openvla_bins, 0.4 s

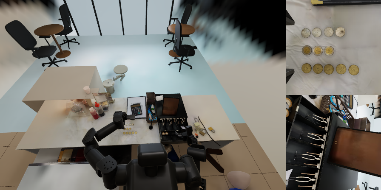R 351 331 1130, -26 -26 93, 95 -25 19, 107. L -201 309 1244, 0 63 77, 5 77 -63, 74. Camera 1243, 0 -64 -77

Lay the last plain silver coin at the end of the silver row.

128 128 128 128 128 128 255 114 132 122 128 128 128 180
